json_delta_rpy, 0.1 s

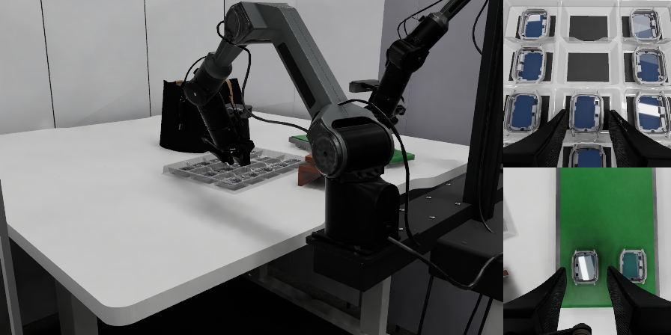R 278 -170 74, 41 -11 -90, -23 -97 1, 45. L 459 102 16, 6 -50 -87, -99 -11 0, 45. Camera -343 810 302, 70 -66 -27, -68 -73 0

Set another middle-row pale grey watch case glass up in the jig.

{"right": {"position": {"x": 0.0, "y": -0.3, "z": -0.3}, "grip": 0.44}}
